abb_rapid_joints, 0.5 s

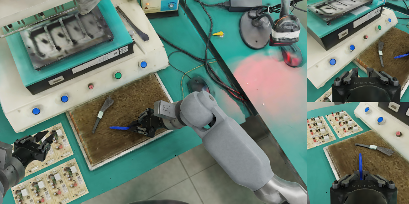R joints -52 71 -10 94 -16 -32 -60, 378 89 50, 6 69 -72, 100 -9 0, 9. L joints 48 14 47 -129 -76 -6 -16, 340 321 143, 65 -24 -72, -35 -94 -1, 23. Camera 88 16 1037, 36 -1 -93, -3 -100 0
T_ROB_R: MoveAbsJ [-52.0,70.9,-10.2,94.3,-16.0,-31.5,-60.3], vmax, fine, tool0;
T_ROB_R: g_MoveTo 9.1;
T_ROB_L: MoveAbsJ [47.6,13.7,47.0,-129.3,-75.7,-5.5,-16.2], vmax, fine, tool0;
T_ROB_L: g_MoveTo 23.1;

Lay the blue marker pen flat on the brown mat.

T_ROB_R: MoveAbsJ [-52.8,72.3,-9.8,92.2,-17.5,-29.7,-60.1], vmax, fine, tool0;
T_ROB_R: g_MoveTo 0.0;
T_ROB_L: g_MoveTo 22.8;
